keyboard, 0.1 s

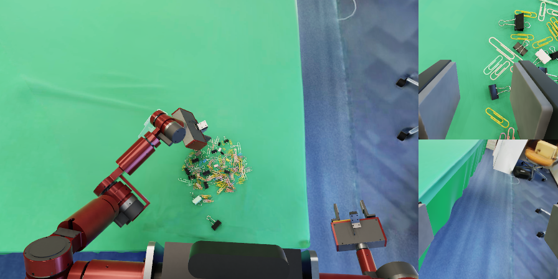R 487 1162 256, 3 37 93, 96 -27 8, 78. L -15 1206 553, 54 82 18, 39 -6 -92, 34. Camera 1262, 0 92 40, 100 0 0

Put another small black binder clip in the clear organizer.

L> d16 f4 s4 i1 e2 x1
